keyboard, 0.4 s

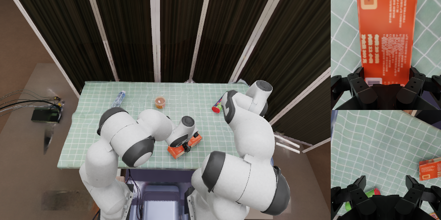R 431 913 496, 1 100 4, -93 2 -36, 78. L 130 1135 419, -1 100 -2, 59 -1 -81, 77. Camera 1181, 2 85 52, 100 -2 0

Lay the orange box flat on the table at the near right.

R> d7 r2 w1 e1 L> f6 x40
